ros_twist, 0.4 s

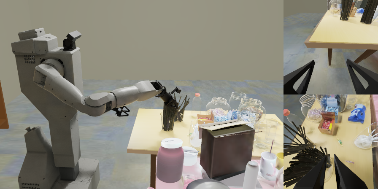R 818 -77 193, 64 25 -72, 24 -96 -12, 21. L 446 239 -5, 93 0 -38, 1 -100 2, 89. Base. Camera 735 -1733 881, -8 94 -34, 100 9 0

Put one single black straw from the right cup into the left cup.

right_twist: {linear: {x: 0.007, y: 0.007, z: -0.022}, angular: {x: 0.00, y: 0.01, z: 0.00}}
right_gripper: {position: 0.020}
left_twist: {linear: {x: 0.000, y: 0.000, z: 0.000}, angular: {x: 0.00, y: 0.00, z: 0.00}}
left_gripper: {position: 0.089}
cmd_vel: {linear: {x: 0.000, y: 0.000}, angular: {z: 0.000}}
